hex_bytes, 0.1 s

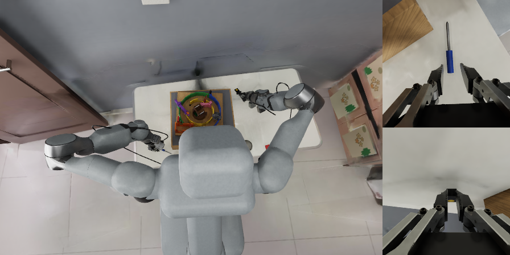R 333 1305 660, -31 77 55, -87 0 -49, 15. L -201 1284 277, 19 98 -8, -41 0 -91, 28. Camera 1316, 0 95 31, 100 0 0

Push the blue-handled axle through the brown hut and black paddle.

8038037FE800800800FFF7F9801826800800800B5F
